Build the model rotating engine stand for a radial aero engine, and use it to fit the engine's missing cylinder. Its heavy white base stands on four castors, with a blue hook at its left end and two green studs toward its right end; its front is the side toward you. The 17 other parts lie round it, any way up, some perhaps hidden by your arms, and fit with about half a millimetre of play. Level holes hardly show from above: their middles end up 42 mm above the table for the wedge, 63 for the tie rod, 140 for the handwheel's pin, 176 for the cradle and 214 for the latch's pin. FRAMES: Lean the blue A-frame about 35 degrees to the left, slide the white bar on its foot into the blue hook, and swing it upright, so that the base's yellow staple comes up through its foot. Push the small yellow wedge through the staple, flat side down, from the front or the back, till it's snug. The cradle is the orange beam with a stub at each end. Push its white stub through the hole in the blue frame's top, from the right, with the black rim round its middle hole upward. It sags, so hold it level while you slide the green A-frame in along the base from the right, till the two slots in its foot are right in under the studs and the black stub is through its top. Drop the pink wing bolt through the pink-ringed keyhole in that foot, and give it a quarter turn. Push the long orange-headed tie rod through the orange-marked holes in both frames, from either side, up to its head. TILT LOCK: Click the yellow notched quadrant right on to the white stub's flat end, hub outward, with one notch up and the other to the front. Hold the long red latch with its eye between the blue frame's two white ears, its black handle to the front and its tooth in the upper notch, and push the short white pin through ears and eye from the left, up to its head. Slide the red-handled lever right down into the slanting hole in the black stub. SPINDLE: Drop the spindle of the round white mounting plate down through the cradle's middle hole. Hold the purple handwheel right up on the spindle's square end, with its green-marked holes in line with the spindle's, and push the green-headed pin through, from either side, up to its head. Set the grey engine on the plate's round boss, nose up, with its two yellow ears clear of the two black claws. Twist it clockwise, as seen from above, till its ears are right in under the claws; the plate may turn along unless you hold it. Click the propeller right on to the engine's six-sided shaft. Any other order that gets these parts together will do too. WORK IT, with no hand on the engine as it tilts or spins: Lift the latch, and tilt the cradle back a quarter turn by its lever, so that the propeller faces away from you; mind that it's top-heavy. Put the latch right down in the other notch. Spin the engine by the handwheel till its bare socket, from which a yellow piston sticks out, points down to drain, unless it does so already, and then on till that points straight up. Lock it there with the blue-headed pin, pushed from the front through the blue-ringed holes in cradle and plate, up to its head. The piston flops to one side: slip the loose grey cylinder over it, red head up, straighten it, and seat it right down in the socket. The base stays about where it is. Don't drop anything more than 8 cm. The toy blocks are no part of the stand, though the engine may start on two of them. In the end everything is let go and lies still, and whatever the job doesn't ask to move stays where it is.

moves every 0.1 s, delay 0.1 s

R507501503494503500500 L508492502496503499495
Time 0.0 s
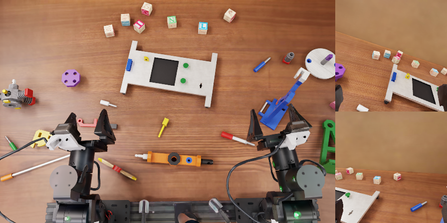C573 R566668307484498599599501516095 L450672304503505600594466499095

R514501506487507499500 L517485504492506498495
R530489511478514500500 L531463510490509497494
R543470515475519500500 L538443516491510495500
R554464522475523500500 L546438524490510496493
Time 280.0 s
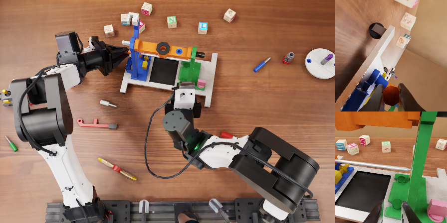C573 R511695334498526597600500502018 L467706368581534548507413550014

L484499503
L482499504501497501490
L481499505501497501490
L481499505501497501490
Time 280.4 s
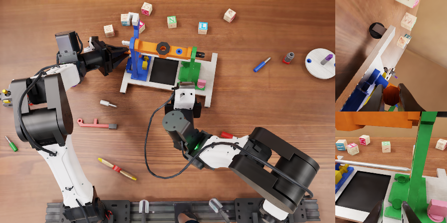C573 R511695334498526597600500502018 L467706367581535548507414550014

L481499505501497501490
L481499505502497501490
L481499505502498501490
L482498505503499500490
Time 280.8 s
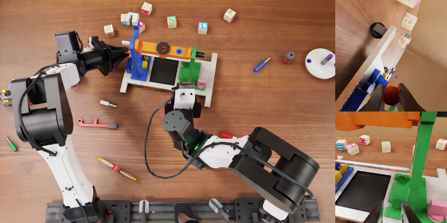C573 R511695334498526597600500502018 L467706367581535547508414551014

L482498505503500500490
L482499505504501499490
L483498505504500499490
L483498504504499499490
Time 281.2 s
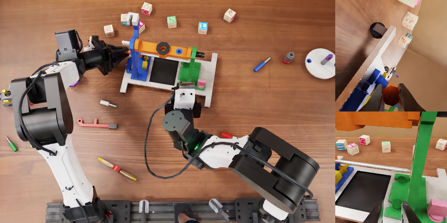C573 R511695334498526597600500502018 L467706368582535546509414551014

L483499504503499499490
L483499503
L485499504
L487500504
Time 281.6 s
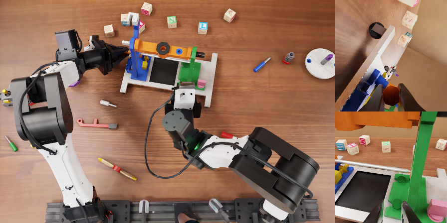C573 R511695334498526597600500502018 L467706368582535545509414550014

L488500503
L489501502
L490501502
L491501502
L491501502
L491501502
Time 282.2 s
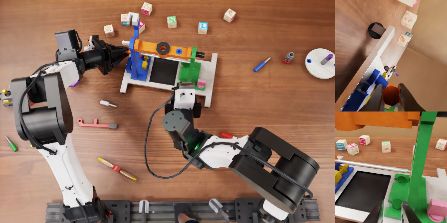C573 R511695334498526597600500502018 L467706368582534546509413549014

L491501502
L491501502
L491501502
L492501502
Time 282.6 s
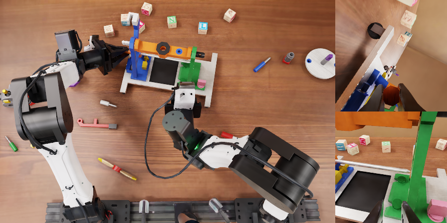C573 R511695334498526597600500502018 L467706368583533546508413548014

L492501502
L492501501
L492501501
L492501501
L492501501
L492501501
L493501501
L492501502
L490500502499499500490
L489500501499500499490
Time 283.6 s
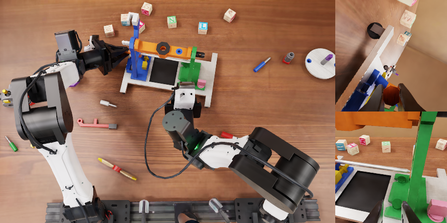C573 R511695334498526597600500502018 L467706368583533545508413548014

L489499502
L489499502
L489499502
L489499502
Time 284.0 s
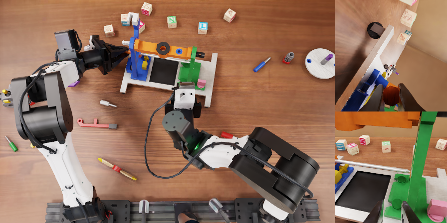C573 R511695334498526597600500502018 L467706368584533544508413548014

L489499502
L489499502
L489499502
L489499502
L489499502
L489499502
L489499502
L489499502
L489499502
L489499502
L489498502500499499490
L489498502
L489499502
L489499502
L489498502
